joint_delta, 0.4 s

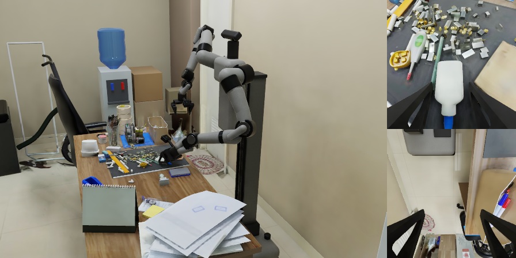R joints -25 124 -69 -149 -10 18 -32, 210 -330 169, 0 0 -100, 100 0 0, 89. L joints 5 39 -41 -114 2 26 -12, 422 -4 23, 46 -60 -65, -83 -55 -9, 57. Torso joints 689. Base. Camera 843 1713 847, -31 -89 -34, -95 33 0

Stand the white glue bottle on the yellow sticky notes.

R500500500500500500500501 L500500499501500499500443
